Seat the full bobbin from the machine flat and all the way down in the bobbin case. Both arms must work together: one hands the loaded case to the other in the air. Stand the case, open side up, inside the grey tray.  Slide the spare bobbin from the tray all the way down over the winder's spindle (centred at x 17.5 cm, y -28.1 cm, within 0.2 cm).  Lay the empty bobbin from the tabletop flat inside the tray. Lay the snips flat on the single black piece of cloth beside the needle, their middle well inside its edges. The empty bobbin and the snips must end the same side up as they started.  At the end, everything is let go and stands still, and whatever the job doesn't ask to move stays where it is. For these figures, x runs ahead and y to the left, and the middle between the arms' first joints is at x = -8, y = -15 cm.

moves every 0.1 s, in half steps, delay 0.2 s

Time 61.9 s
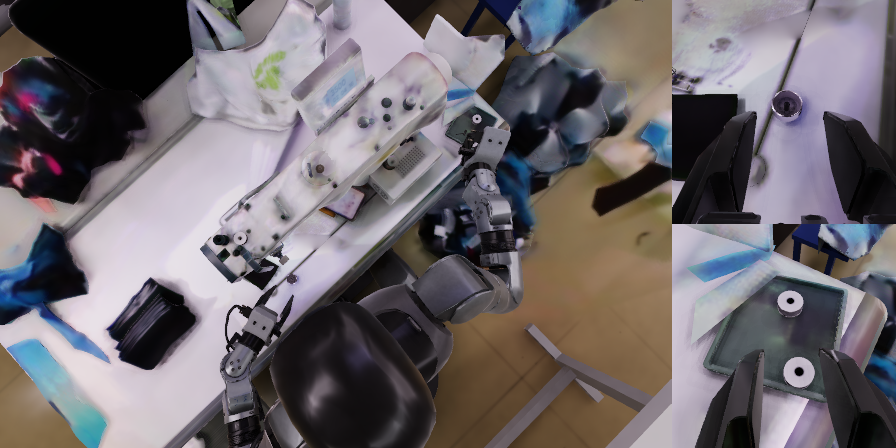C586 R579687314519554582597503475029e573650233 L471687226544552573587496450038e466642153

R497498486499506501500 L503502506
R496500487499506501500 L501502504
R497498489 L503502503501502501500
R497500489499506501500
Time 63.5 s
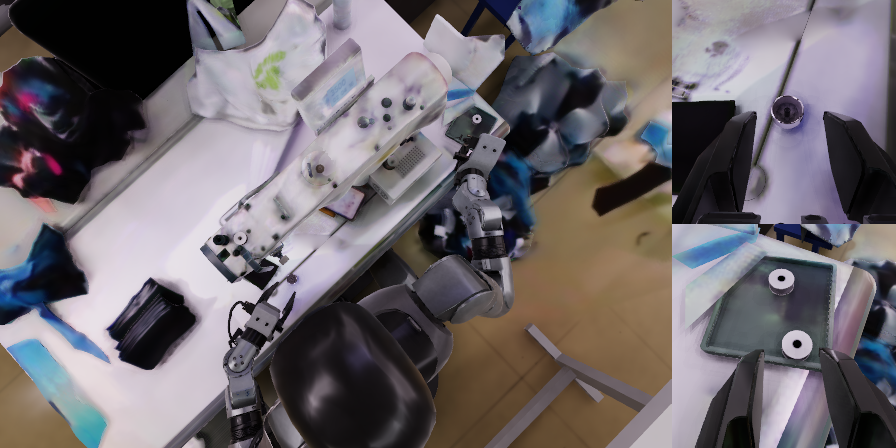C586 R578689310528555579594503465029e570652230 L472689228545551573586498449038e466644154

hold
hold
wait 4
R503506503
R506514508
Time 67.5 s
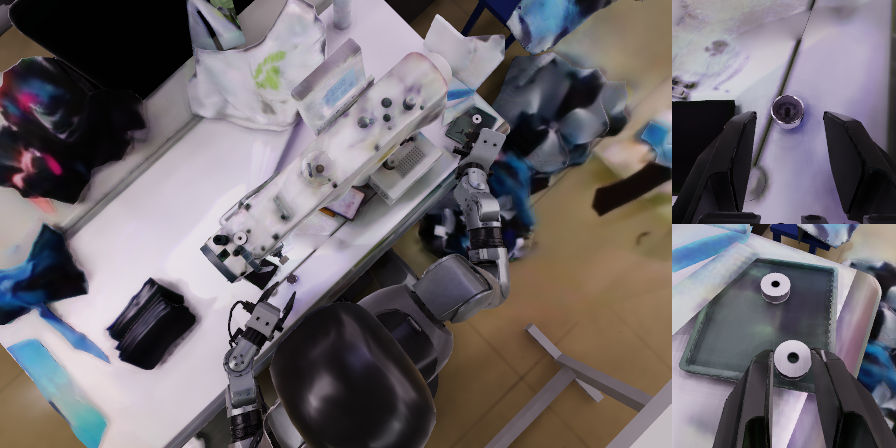C586 R581692314529555578593502465019e570653234 L472689228545551573586498449038e466644154

R500490500
hold
hold
hold
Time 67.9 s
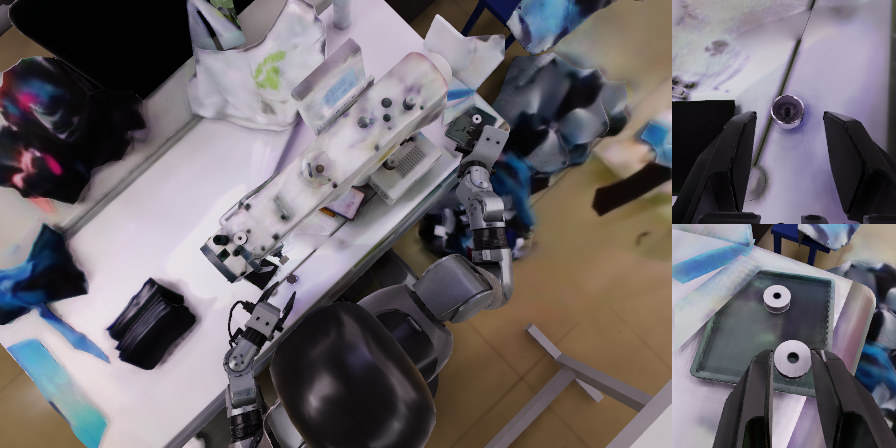C586 R581689314528555578594502465019e571652234 L472689228545551573586498449038e466644154

R482476496499486501500
R463454492497470503500
R448438490496458504500
R439436491494454506500
R436434488496454504500
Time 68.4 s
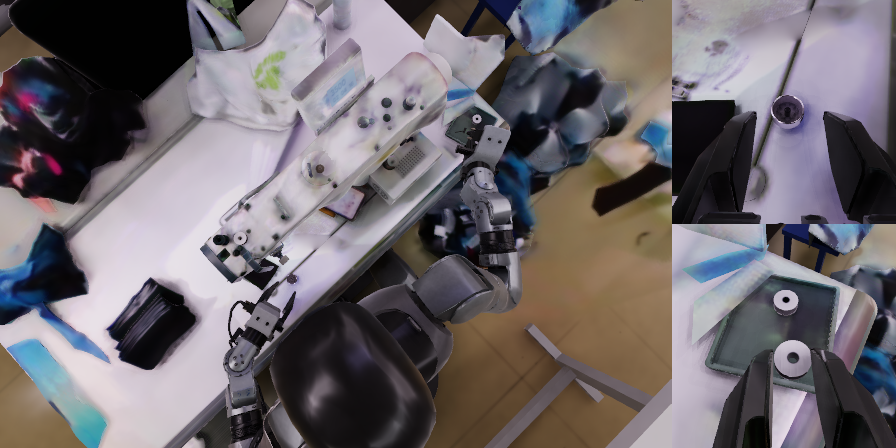C586 R578684313521556580597501474019e574649233 L472689228545551573586498449038e466644154

R438436483496456504500
R438434481497456506500
R439434479496456507500
R440432478497456506500
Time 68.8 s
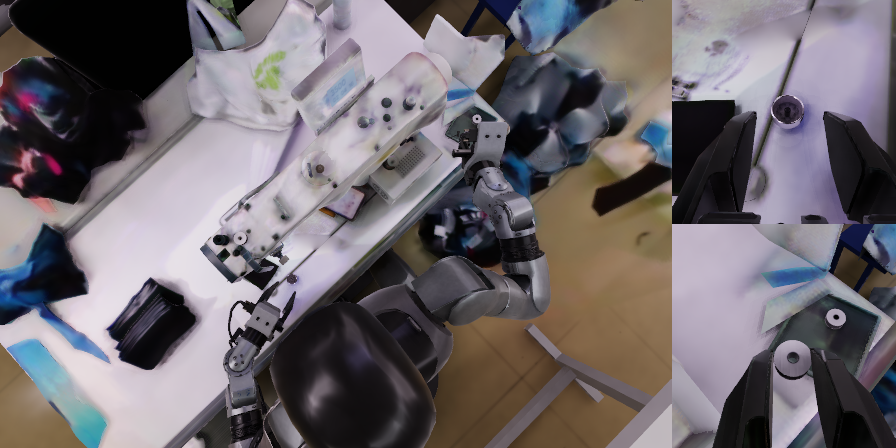C586 R569674311500559581600502498019e580641231 L472689228545551573586498449038e466644154

R439430476497456506500
R439430474499456504500
R439430471500456506500
R440428469500458506500
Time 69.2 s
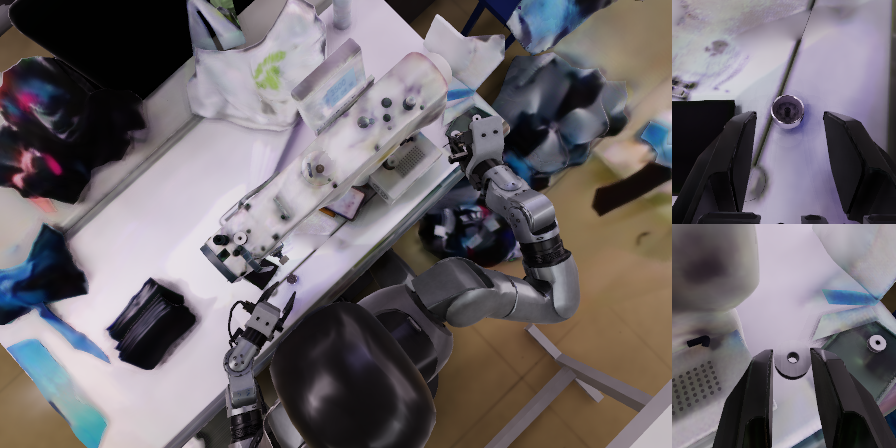C586 R557661307474560575595504530019e584631232 L472689228545551573586498449038e466644154

R439430468500458506500
R438430467503458506500
R439434465504458507500
R440438467504460507500
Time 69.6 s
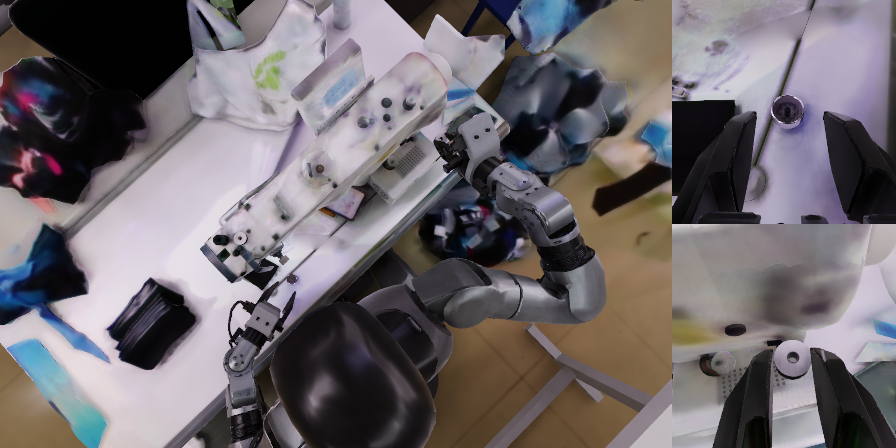C586 R545649301453560565583506555019e586623233 L472689228545551573586498449038e466644154

R439442468503460506500
R440448472503460506500
R439452474503460506500
R443458478503460506500
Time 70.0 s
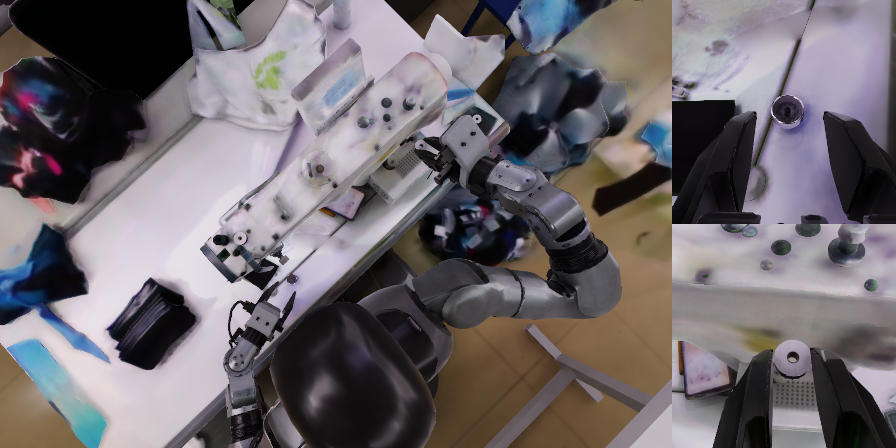C586 R533639294436558550564506576019e587617237 L472689228545551573586498449038e466644154

R445458482503460506500
R446462489503462506500
R446464495503464506500
R445468496504464507500
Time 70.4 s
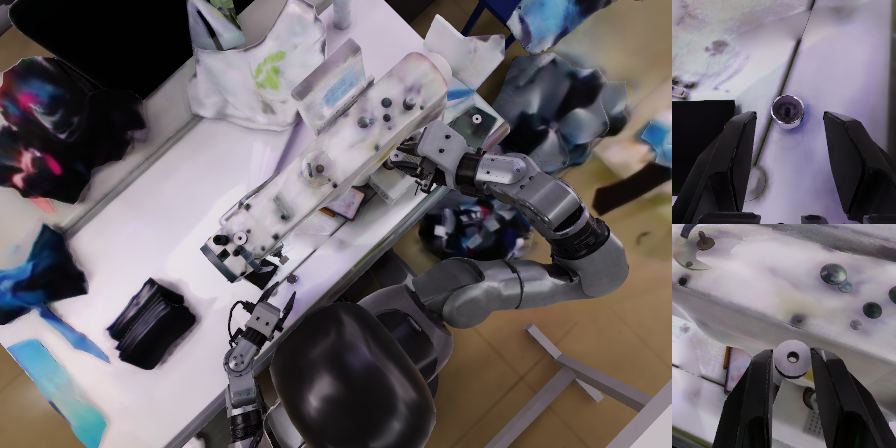C586 R521633287423557529539506592019e586613245 L472689228545551573586498449038e466644154

R445472499501464507500
R443474500501462507500
R441476503501462504500
R441478506503466506500
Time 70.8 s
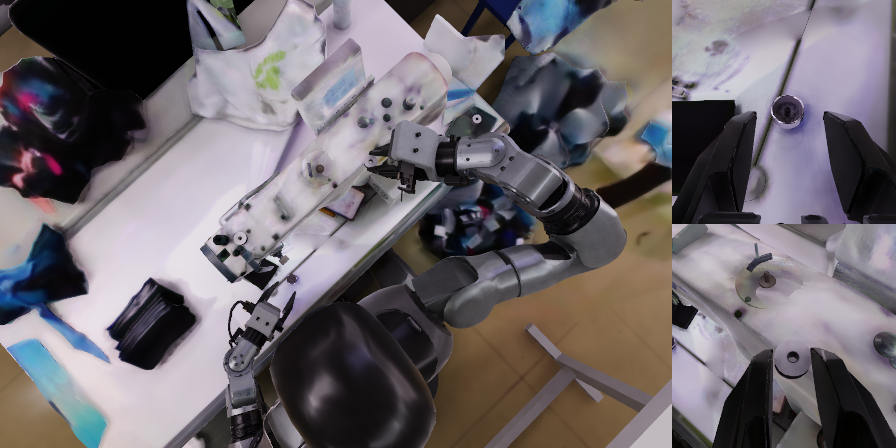C586 R510629284418556508513505599019e582609254 L472689228545551573586498449038e466644154

R445480507501470507500
R456482510501478507500
R465486513501486507500
R470488513501492507500
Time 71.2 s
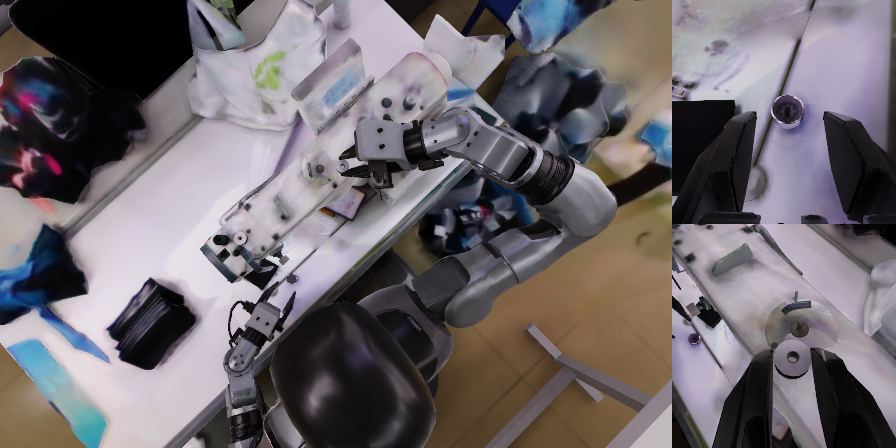C586 R499628281419557487488505599019e575604264 L472689228545551573586498449038e466644154

R473488513501496507500
R479488513503498506500
R482488513503500506500
R485486513501500507500
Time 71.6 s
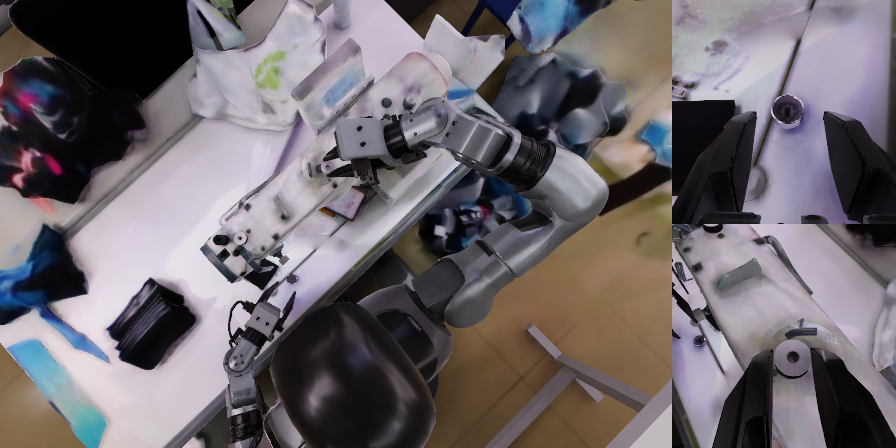C586 R494628281420557480479505598019e570601267 L472689228545551573586498449038e466644154

R486486514501502507500
R486486514501502507500
R486486511501500507500
R487484513501502507500
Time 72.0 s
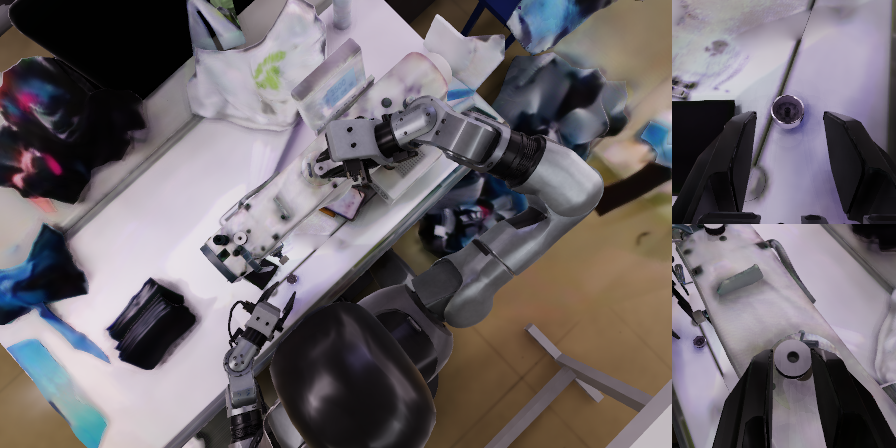C586 R491629280421557478476505597019e568600269 L472689228545551573586498449038e466644154

R492484514501504507500
R496484516500504506500
R497484514501504507500
R497484514501504507500
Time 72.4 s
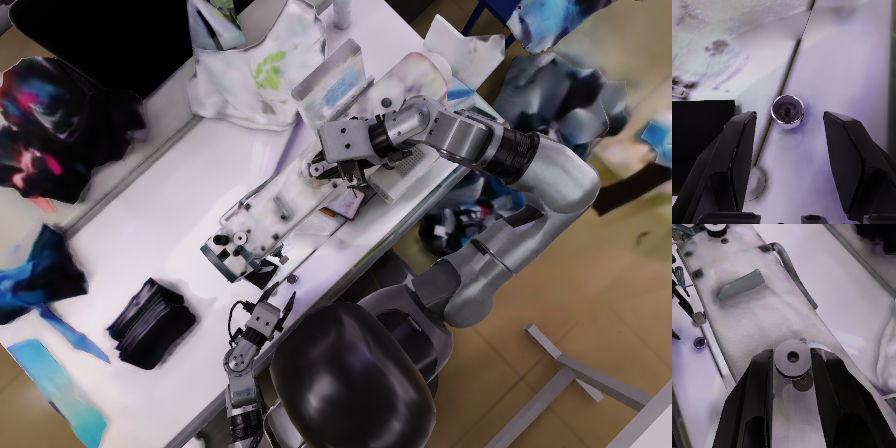C586 R490629280421557477475504597019e566600269 L472689228545551573586498449038e466644154

R499484513501506507500
R499486513500504506500
R499490507
R499494504
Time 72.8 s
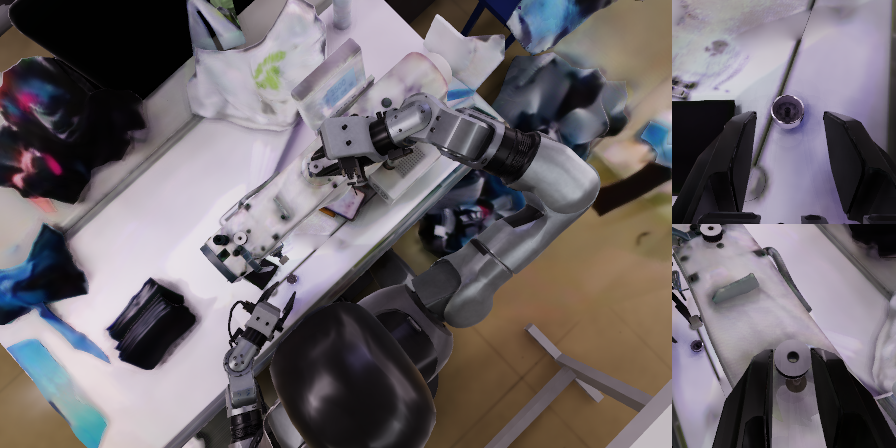C586 R490628281420556478476504597019e566600269 L472689228545551573586498449038e466644154

hold
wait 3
R507510501
R514520503
R514522503
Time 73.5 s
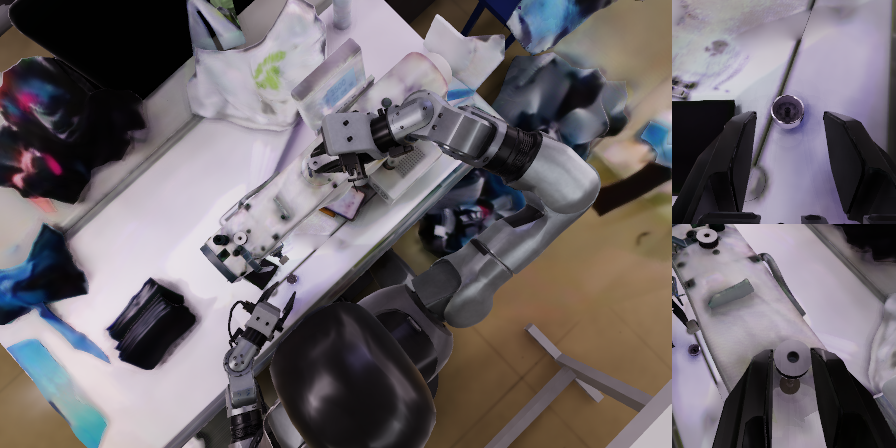C586 R489627282419555478477504597019e567600269 L472689228545551573586498449038e466644154

R508522500
R504522499
R503518500
R501516501
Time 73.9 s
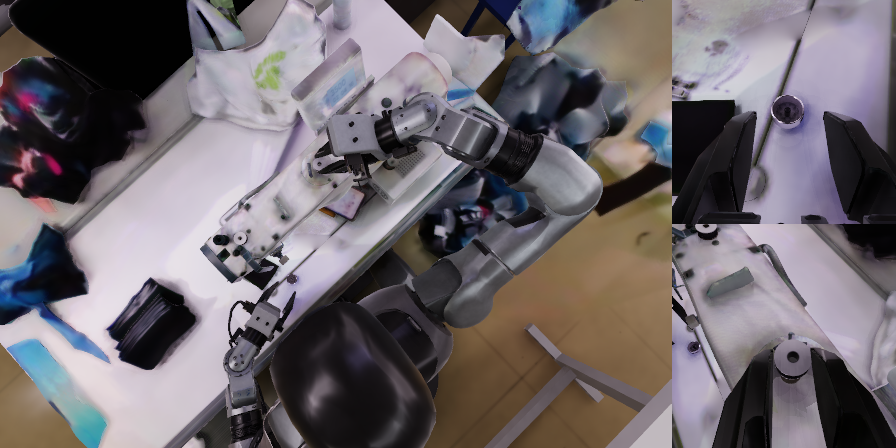C586 R491629282418554478477504597019e568601269 L472689228545551573586498449038e466644154

R501516501
R501514499
R501514499
R501516499
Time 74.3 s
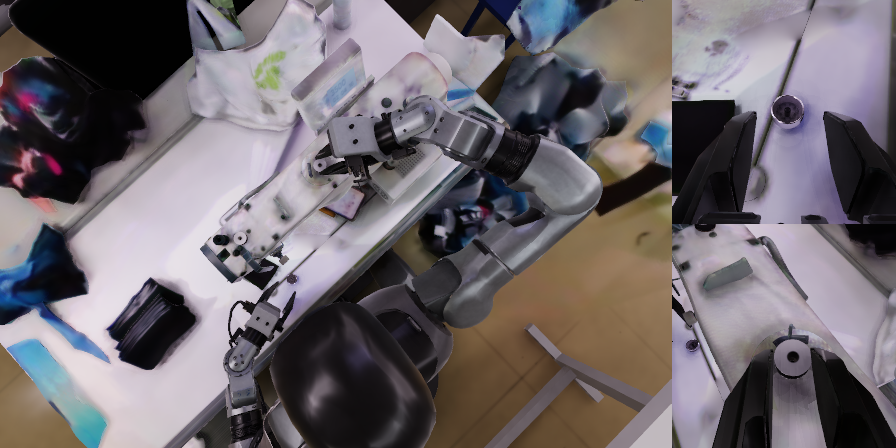C586 R491632282418553478477504597019e568601269 L472689228545551573586498449038e466644154

R503514500
R501512499
R501512499
R501512499
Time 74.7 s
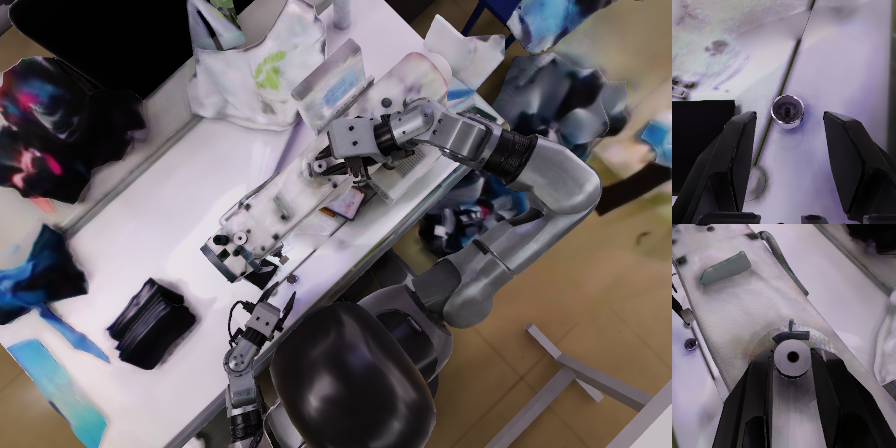C586 R491633282418553478477504597019e568601269 L472689228545551573586498449038e466644154

R501508499
R501506499
R503506497
R501506499
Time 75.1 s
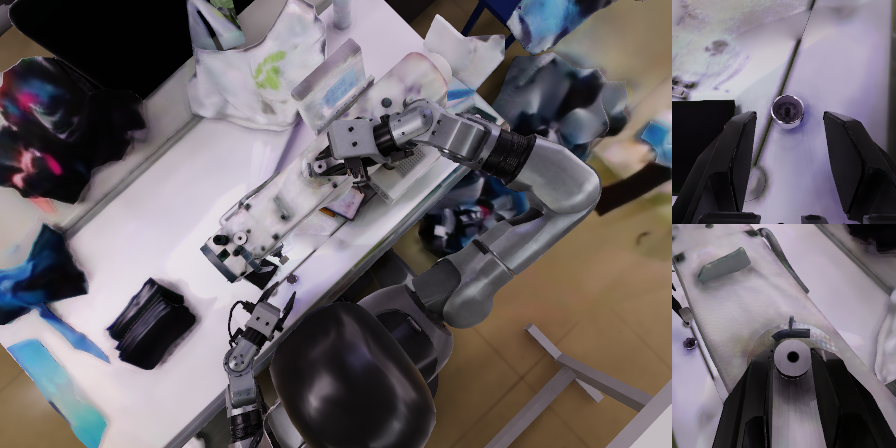C586 R491634282418553478477504597019e568601269 L472689228545551573586498449038e466644154

R501504499
R503504500
hold
hold
R503502500499500499514
